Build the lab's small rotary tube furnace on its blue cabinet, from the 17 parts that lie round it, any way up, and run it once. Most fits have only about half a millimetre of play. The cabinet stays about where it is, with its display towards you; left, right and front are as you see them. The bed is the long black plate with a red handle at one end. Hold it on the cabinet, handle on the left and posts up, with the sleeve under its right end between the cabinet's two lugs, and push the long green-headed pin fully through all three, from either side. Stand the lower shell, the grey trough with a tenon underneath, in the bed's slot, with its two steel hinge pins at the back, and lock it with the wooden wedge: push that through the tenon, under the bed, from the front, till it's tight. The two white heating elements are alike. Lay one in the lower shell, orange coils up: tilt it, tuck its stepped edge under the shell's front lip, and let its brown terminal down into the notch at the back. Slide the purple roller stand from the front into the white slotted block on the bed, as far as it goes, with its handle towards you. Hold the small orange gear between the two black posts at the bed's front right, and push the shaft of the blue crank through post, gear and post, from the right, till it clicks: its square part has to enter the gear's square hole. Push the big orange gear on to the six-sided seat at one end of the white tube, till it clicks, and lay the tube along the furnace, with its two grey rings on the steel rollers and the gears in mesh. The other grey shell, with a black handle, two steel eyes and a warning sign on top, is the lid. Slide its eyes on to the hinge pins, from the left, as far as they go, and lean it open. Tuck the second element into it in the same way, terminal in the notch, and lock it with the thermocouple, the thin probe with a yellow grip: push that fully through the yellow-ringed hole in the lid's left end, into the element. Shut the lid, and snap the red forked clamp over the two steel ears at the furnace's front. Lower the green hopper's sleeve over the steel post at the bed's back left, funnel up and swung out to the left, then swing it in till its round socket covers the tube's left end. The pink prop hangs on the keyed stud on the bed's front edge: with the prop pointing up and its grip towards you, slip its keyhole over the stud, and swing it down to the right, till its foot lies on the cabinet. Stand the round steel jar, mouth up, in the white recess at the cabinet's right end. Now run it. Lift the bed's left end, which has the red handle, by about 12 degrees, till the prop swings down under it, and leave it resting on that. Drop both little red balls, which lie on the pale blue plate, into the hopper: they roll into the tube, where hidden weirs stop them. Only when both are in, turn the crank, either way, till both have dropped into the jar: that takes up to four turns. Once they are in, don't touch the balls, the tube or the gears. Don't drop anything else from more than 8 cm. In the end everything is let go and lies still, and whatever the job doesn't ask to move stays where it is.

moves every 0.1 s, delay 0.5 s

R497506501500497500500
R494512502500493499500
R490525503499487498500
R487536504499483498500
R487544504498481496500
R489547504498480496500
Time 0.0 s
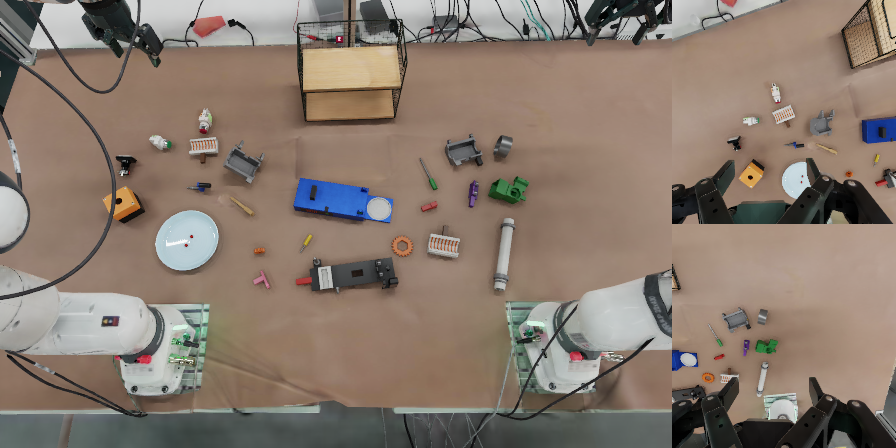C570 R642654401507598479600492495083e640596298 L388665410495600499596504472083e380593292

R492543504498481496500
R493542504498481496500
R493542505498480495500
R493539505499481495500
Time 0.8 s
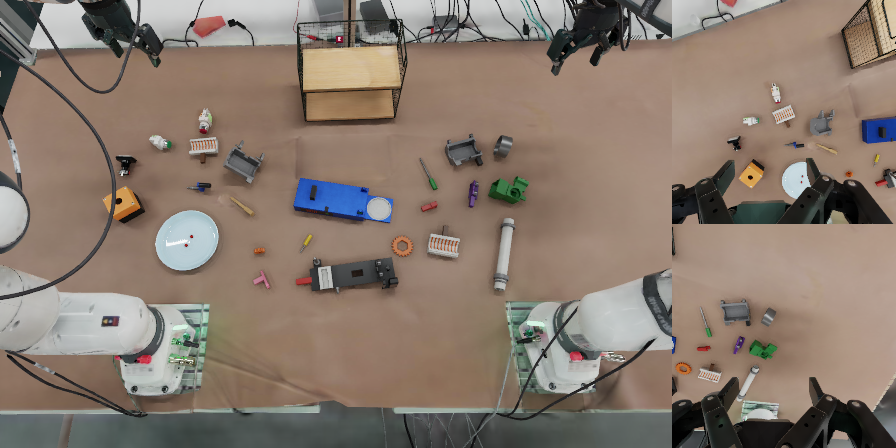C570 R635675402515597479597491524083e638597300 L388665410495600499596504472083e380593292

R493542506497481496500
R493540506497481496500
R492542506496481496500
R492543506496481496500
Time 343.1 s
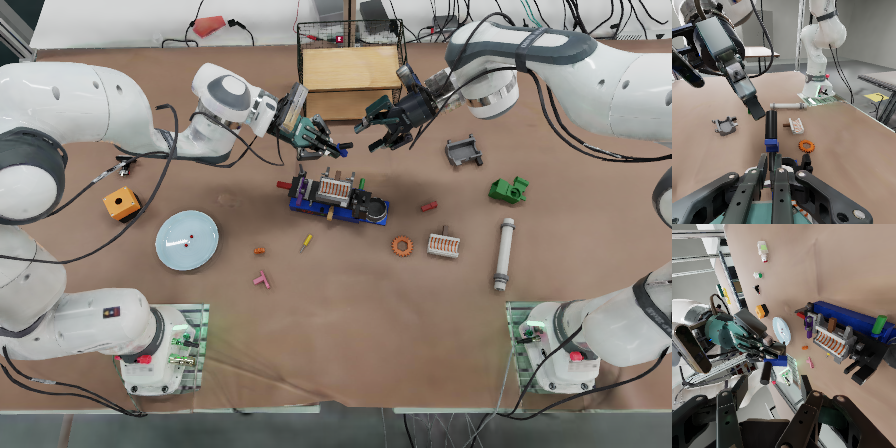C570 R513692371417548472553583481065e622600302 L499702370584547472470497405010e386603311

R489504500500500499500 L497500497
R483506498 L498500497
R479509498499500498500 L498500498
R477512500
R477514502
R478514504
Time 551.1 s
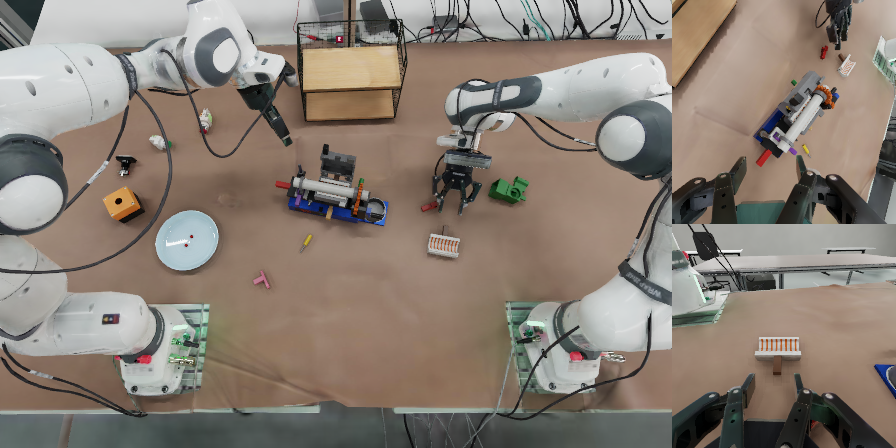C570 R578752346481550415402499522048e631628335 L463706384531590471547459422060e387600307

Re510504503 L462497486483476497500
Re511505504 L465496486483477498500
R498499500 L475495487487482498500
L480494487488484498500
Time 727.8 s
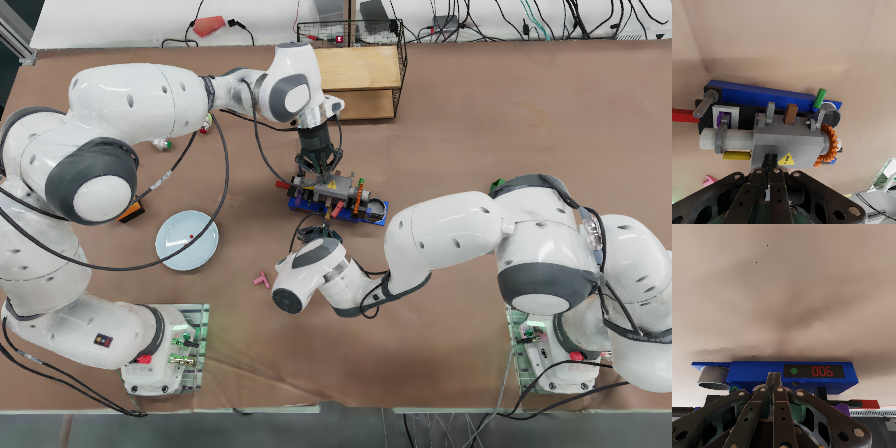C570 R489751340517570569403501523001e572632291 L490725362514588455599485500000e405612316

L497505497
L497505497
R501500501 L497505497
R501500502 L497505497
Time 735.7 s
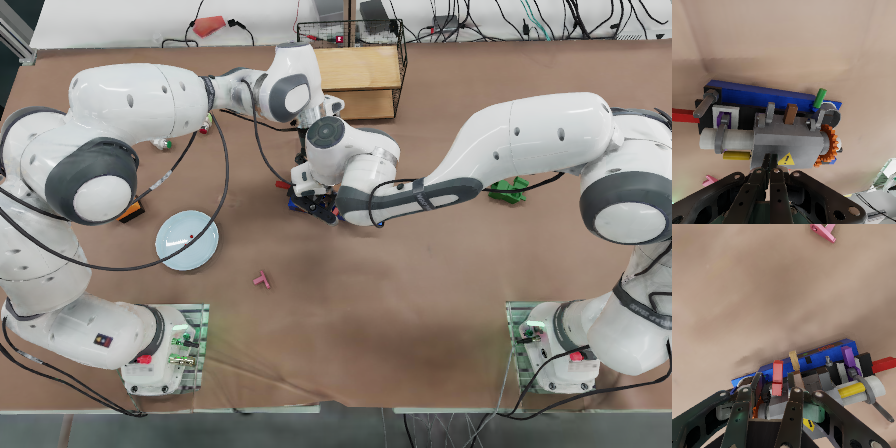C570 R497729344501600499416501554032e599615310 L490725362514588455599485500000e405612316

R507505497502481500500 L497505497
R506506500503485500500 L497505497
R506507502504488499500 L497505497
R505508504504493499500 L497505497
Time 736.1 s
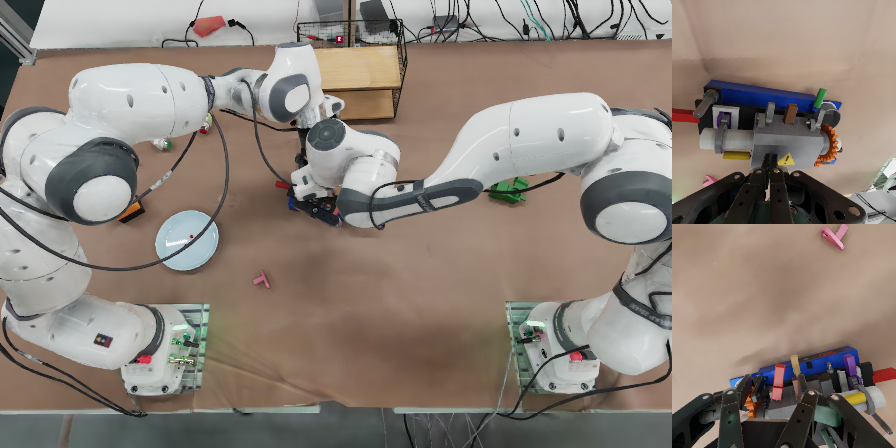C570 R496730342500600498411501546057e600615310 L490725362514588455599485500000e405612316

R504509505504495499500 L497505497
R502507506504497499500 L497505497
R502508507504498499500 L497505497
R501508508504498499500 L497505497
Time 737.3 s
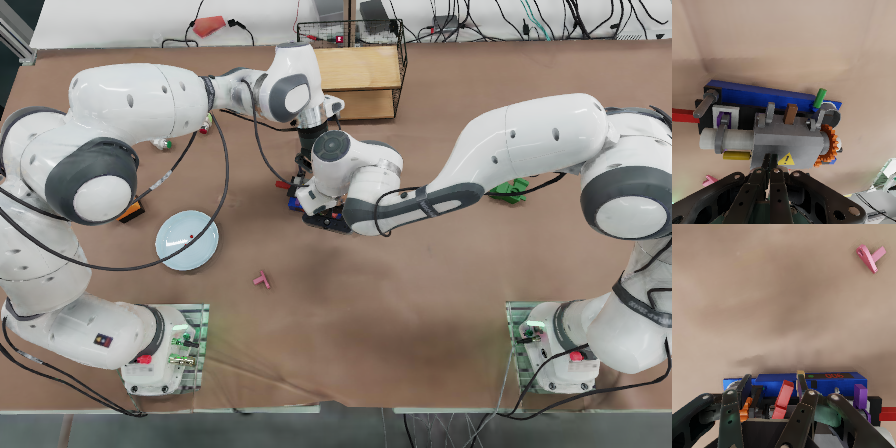C570 R498736339500600496404501526057e600616311 L490725362514588455599485500000e405612316

R501502504 L497505497
R500501502 L497505497
L497505497
L497505497
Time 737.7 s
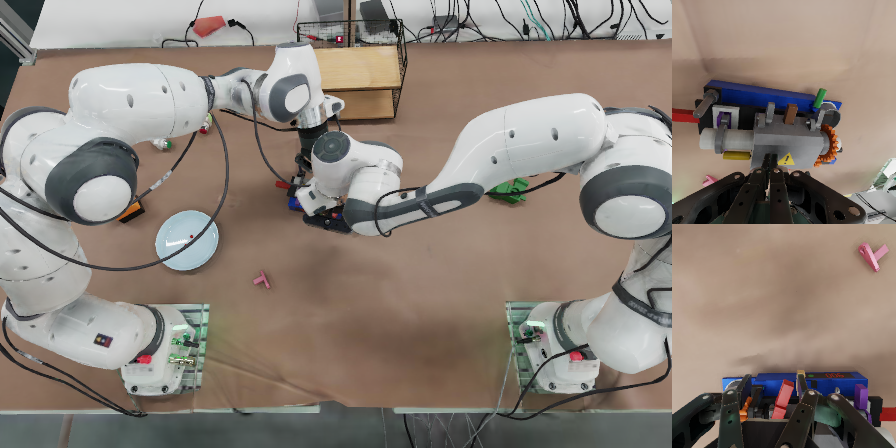C570 R498736340500600498403501525057e600616311 L490725362514588455599485500000e405612316

L497505497
L497505497
L497505497
L497505497
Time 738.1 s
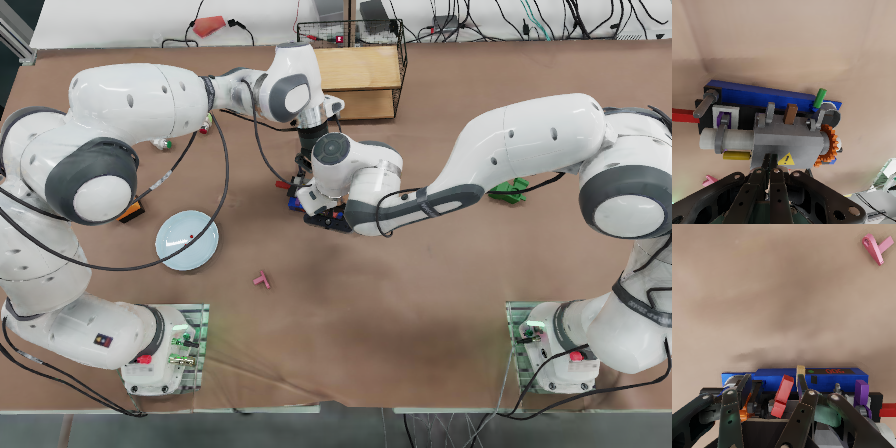C570 R498737341500600500403500525057e600616311 L490725362514588455599485500000e405612316

L497505497
L497505497
L497505497
R499499501500500500487 L497505497
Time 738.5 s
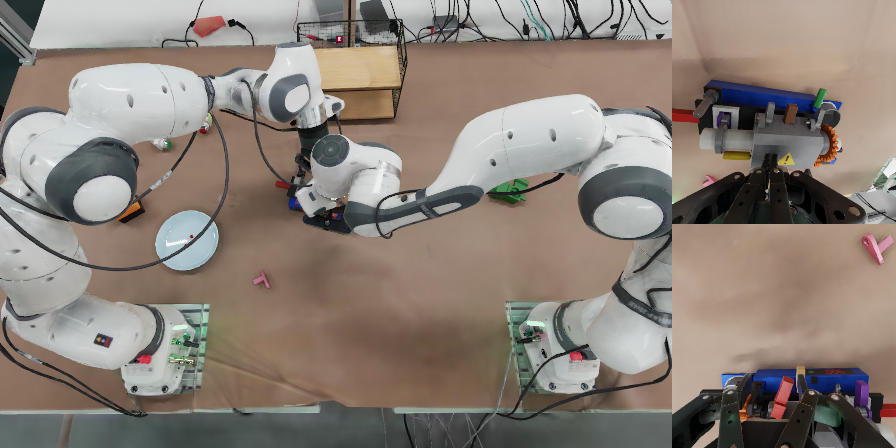C570 R498737341501600500403501526057e600616311 L490725362514588455599485500000e405612316

R499499501500500500487 L497505497
R499499501500500500476 L497505497
R499499501500500500488 L497505497
R500500500500500500489 L497505497
L497505497
L497505497
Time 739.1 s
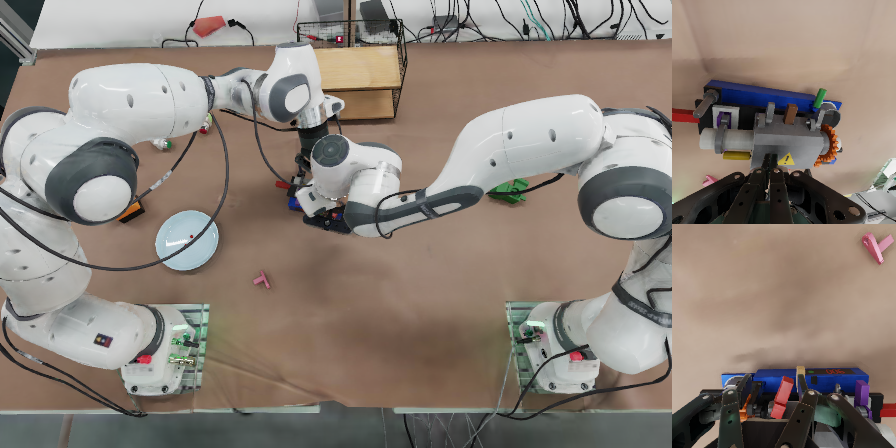C570 R498737341501600500403501526051e600616311 L490725362514588455599485500000e405612316

L497505497
L497505497
L497505497
L497505497
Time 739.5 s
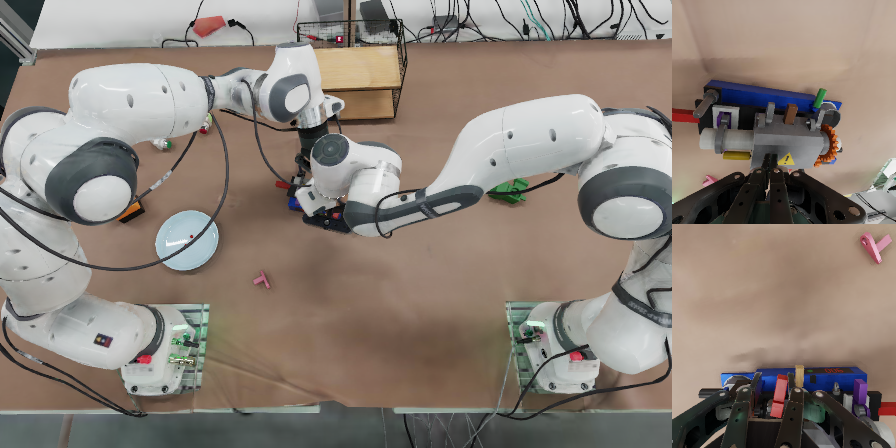C570 R498737341500600501403500526033e600616311 L490725362514588455599485500000e405612316

L497505497
R500500500499500500490 L497505497
R500500500499500500490 L497505497
R500500500499500500490 L497505497
L497505497
L497505497
L497505497
L497505497
L497505497
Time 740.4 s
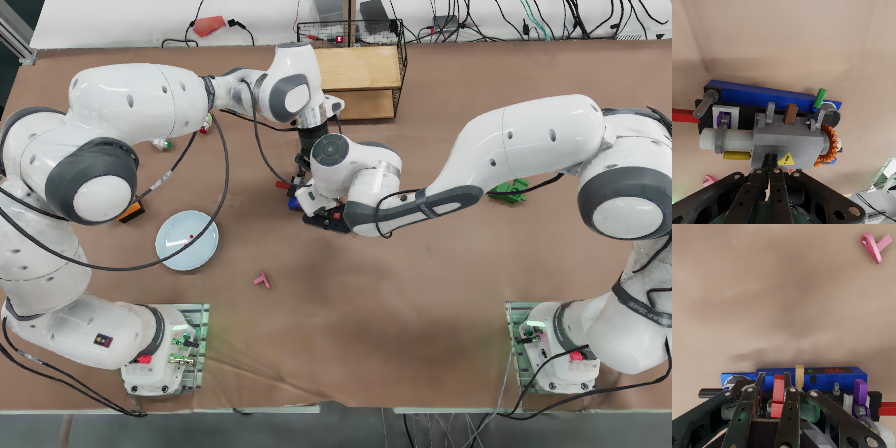C570 R498737341500600501403500526023e600616311 L490725362514588455599485500000e405612316

L497505497
L497505497
R500500499499500500477 L497505497
R501500499499500500477 L497505497
R500500499499499500477 L497505497
R500500498499499500487 L497505497
R500500498499499500487 L497505497
R500500498499500500487 L497505497
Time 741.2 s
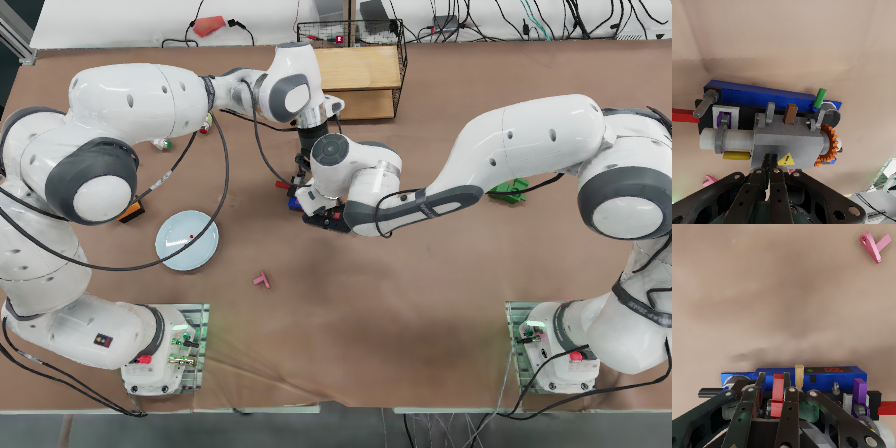C570 R498736341500600501403500526023e600616311 L490725362514588455599485500000e405612316

L497505497
L497505497
L497505497
L497505497
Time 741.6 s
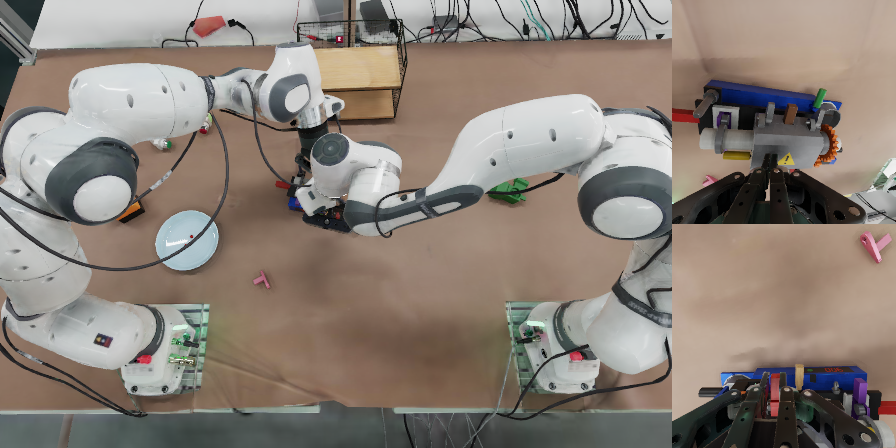C570 R498736341500600501403500526013e600616311 L490725362514588455599485500000e405612316

L497505497
L497505497
L497505497
L497505497
L497505497
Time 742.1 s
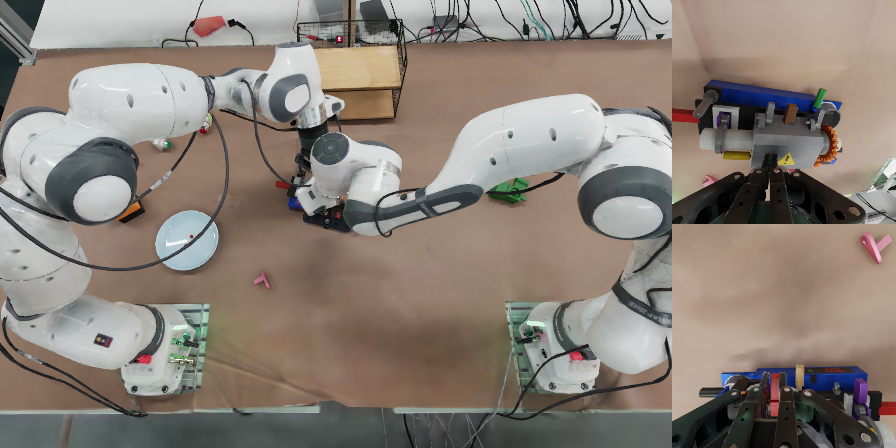C570 R498736341500600500403500526013e600616311 L490725362514588455599485500000e405612316

L497505497
L497505497
L497505497
L497505497
L497505497
L497505497
L497505497
L497505497
R501500499 L497505497
R502499500 L497505497
R503499503 L497505497
R504499505 L497505497
R505500507 L497505497
R505500509 L497505497
R505500510 L497505497
R505500512 L497505497
R505500512 L497505497
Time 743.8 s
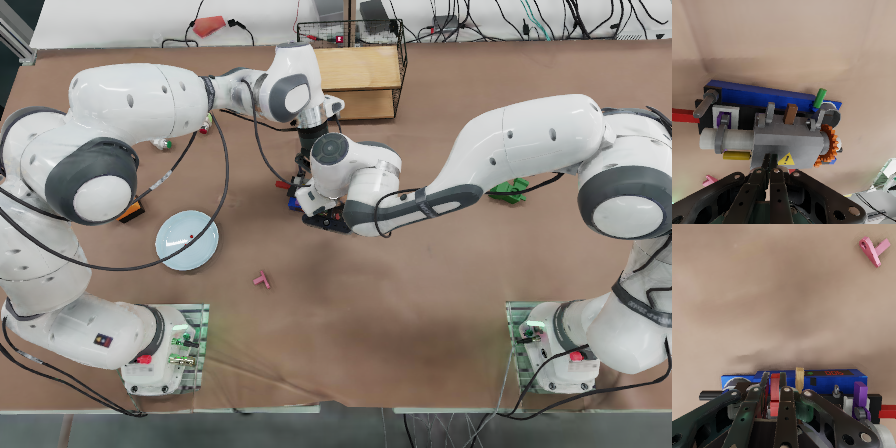C570 R498736340500600499403501526013e600616311 L490725362514588455599485500000e405612316

R505500511 L497505497
R505500511 L497505497
R505500510 L497505497
R504500509 L497505497
R503500507 L497505497
R503501507 L497505497
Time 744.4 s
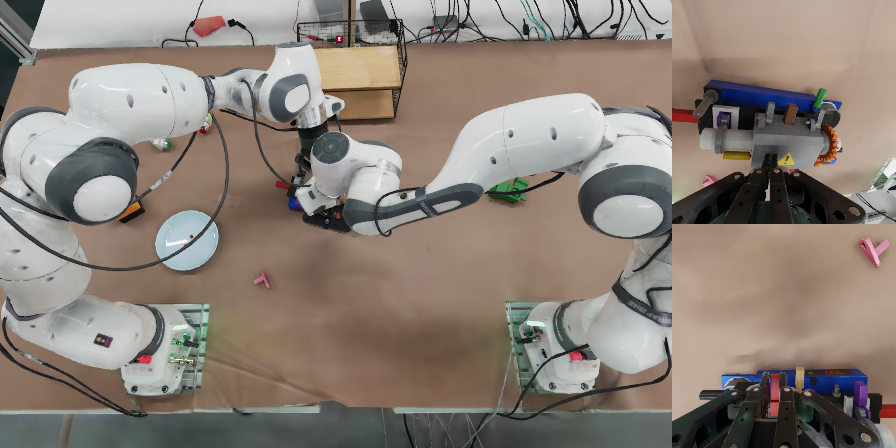C570 R498736340500600499403501526013e600616312 L490725362514588455599485500000e405612316

R503500507 L497505497
R503501507 L497505497
R503500507 L497505497
R503500506 L497505497
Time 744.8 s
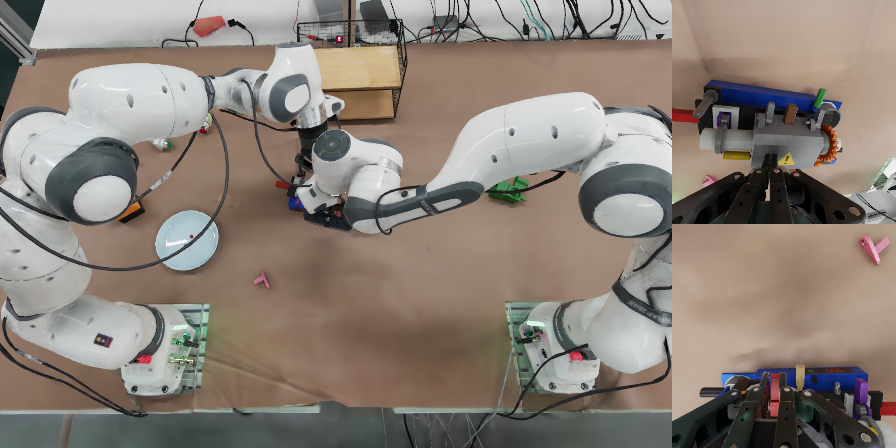C570 R498736341500600498403500526013e600616312 L490725362514588455599485500000e405612316

R503500506 L497505497
R503500506 L497505497
R503500506 L497505497
R503500506 L497505497
R503500506 L497505497
R502500504 L497505497
R501499502 L497505497
R501499502502500500521 L497505497
R501499502502500500521 L497505497
R501499502502500500521 L497505497
R500498501502499500513 L497505497
R497497496 L497505497
R495497494 L497505497
R495497493 L497505497
R496497494 L497505497
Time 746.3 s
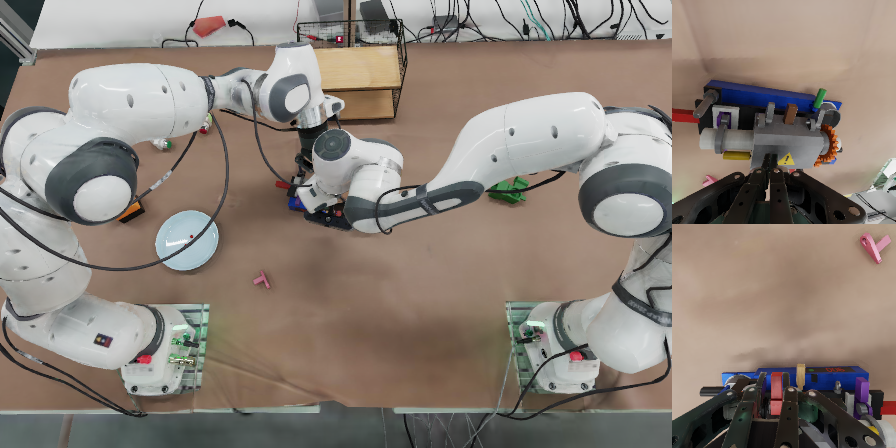C570 R499737342500600499404501526027e600616312 L490725362514588455599485500000e405612316

R498497497 L497505497
R500498499 L497505497
R502498501 L497505497
R502498502 L497505497
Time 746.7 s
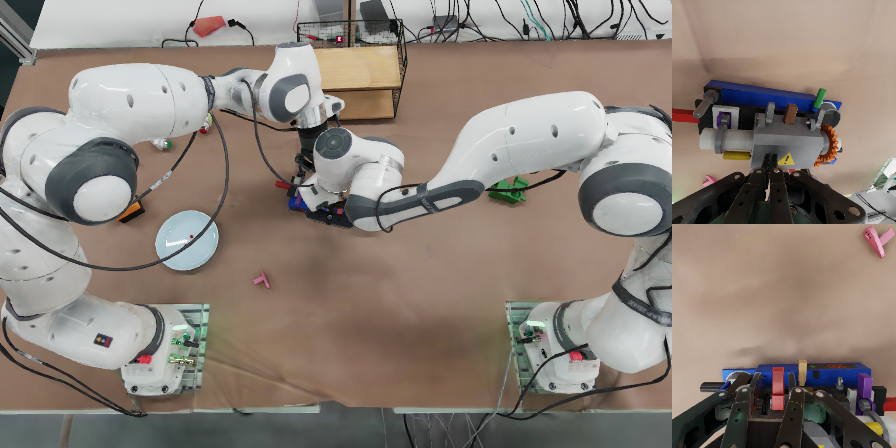C570 R500737343501600499403501526034e600616312 L490725362514588455599485500000e405612316

R503499501 L497505497
R503499501 L497505497
R503500501 L497505497
R503500501 L497505497
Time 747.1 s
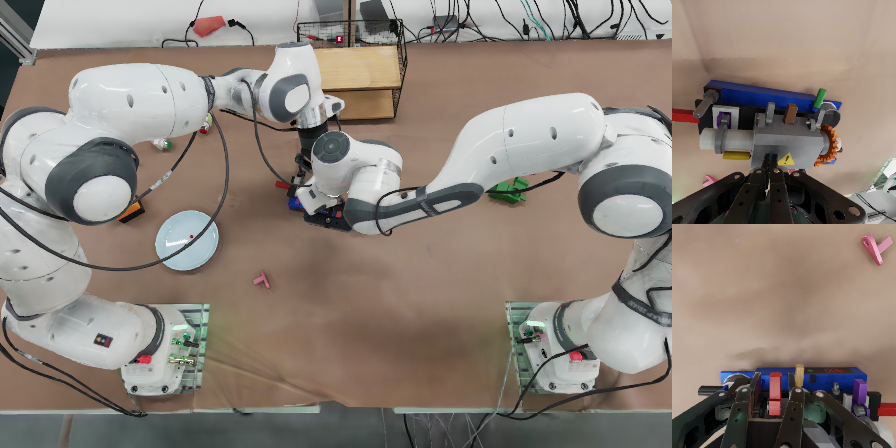C570 R498736342500600500403500524034e600616312 L490725362514588455599485500000e405612316

R503501500 L497505497
R503501500 L497505497
R502501500 L497505497
L497505497
L497505497
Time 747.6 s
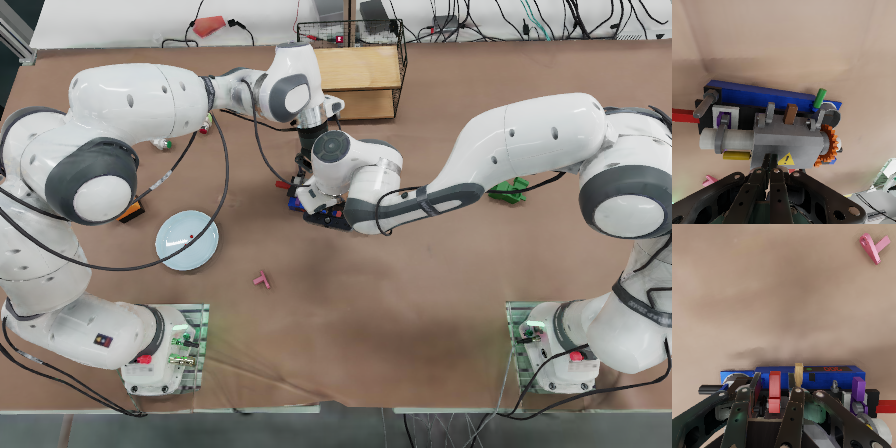C570 R498736342500600500403500525034e600616312 L490725362514588455599485500000e405612316

L497505497
L497505497
L497505497
R499494498 L497495497
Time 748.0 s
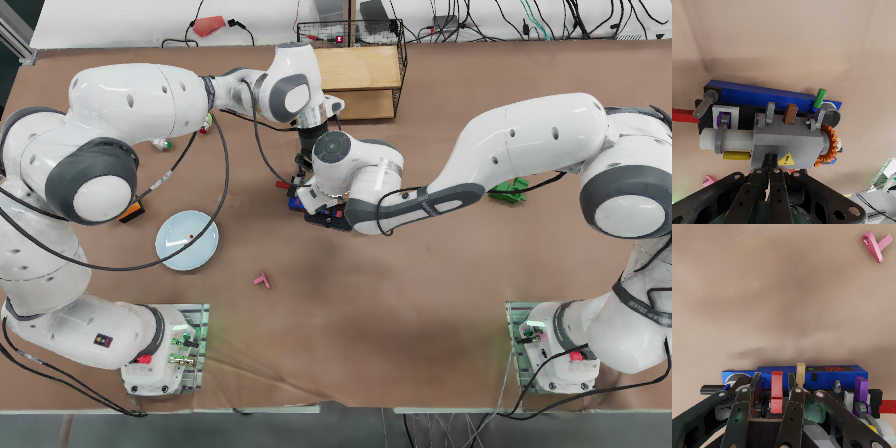C570 R499736342500600500403500525034e600616311 L490725362514588455599485500000e405612316

R499488497 L497486497
R499482495 L493472499499500497500
R499479492 L490457500499500494500
R500483491 L490457499499500494500
R502482491497502498500 L477456500499499492500
R504479492496504497500 L466460499498499490500
R504477493495506497500 L458464497497499488500
R510476496494509496500 L451469499498499487500
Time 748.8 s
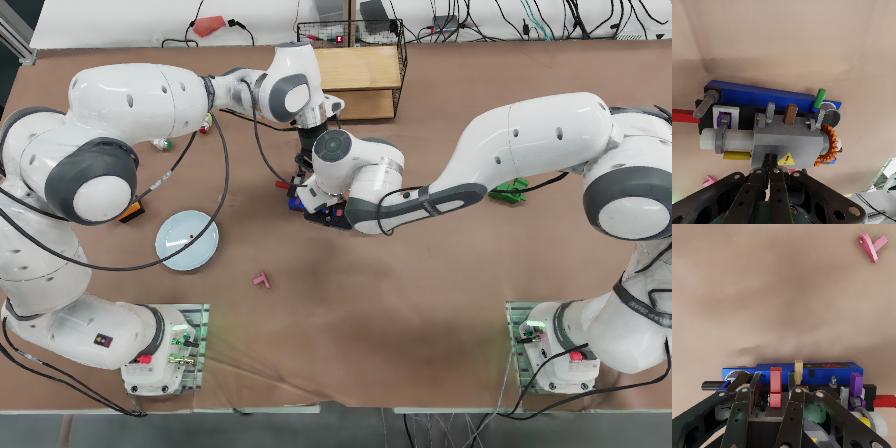C570 R498733343499600502403499525034e601615310 L490725363514588456599484500000e404611316

R516475499494512495500 L449473499498499487500
R520477500493514494500 L453476498499499488500
R526481502493516493500 L454477498500499487540
R530484503493517492500 L456478499500499487540
